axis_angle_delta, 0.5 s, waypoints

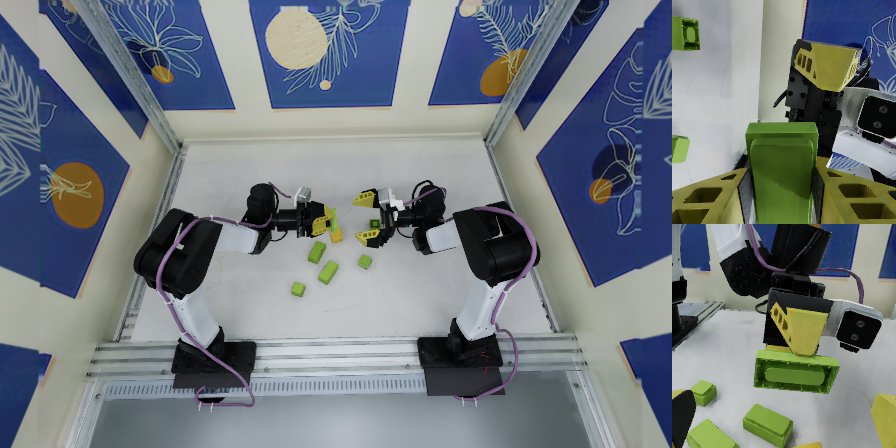R 307 -57 166, -1 100 0, 100 1 4, 91. L 318 10 146, 5 -99 -13, 11 -12 99, 30. Camera -113 -5 851, 51 0 -86, -2 -100 -1

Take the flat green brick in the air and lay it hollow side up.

right position: 0.5 0.2 -0.3; rotation: -0.07 0.87 -0.49 3.6; gripper: 9.2
left position: -1.0 -0.1 2.7; rotation: -0.61 -0.66 -0.43 13.1; gripper: 1.9
